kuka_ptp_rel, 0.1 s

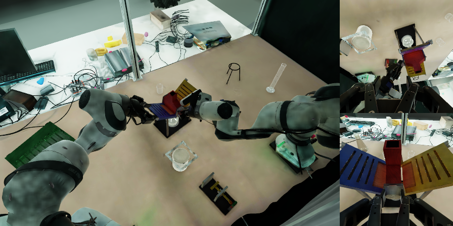R joints -48 -43 106 -135 13 175 49, 411 -32 208, 72 15 -68, 20 -98 -1, 36. L joints -58 -28 20 -146 -38 144 -93, 370 164 373, 7 -70 -71, 99 -4 14, 63. Camera -189 381 1154, 52 -29 -80, -49 -87 0

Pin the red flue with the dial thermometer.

R: GRIP(6.5)
L: GRIP(62.2)
